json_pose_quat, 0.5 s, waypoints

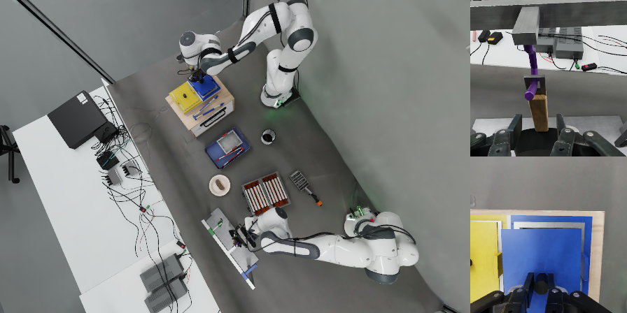R 407 -722 309, -3 -1 -100, -99 -16 4, 17. L 688 174 203, 77 13 -62, 16 -99 -1, 42. Camera 563 -58 1479, -8 -15 -99, -86 50 0
{"right": {"position": [0.407, -0.722, 0.309], "rotation": [0.015, 0.761, -0.649, -0.010], "gripper": 0.017}, "left": {"position": [0.688, 0.174, 0.203], "rotation": [0.037, -0.898, -0.069, -0.433], "gripper": 0.042}}

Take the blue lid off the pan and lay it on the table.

{"right": {"position": [0.549, -0.572, 0.324], "rotation": [0.013, 0.756, -0.654, -0.009], "gripper": 0.000}, "left": {"position": [0.611, 0.176, 0.255], "rotation": [0.029, -0.910, -0.046, -0.411]}}
